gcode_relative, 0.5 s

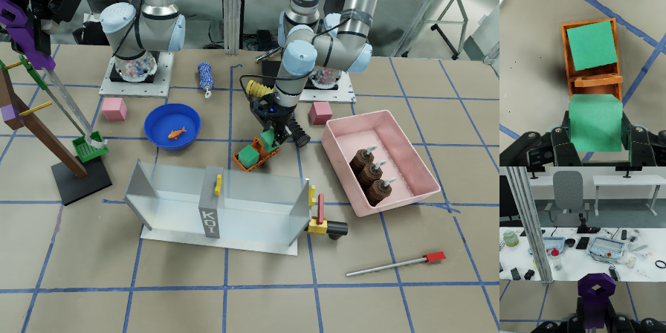R 570 -242 563, 84 4 -54, 5 -100 1, 23. L 355 130 76, 8 -11 -99, -84 -54 0, 50. Camera 874 6 796, -50 7 -87, 2 100 7

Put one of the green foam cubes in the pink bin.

T1 G91 G1 X0.0 Y0.0 Z0.0 A0.0 B0.0 C0.0 S0.2
T2 G91 G1 X18.1 Y66.8 Z61.7 A0.1 B0.1 C-4.7 S9.4
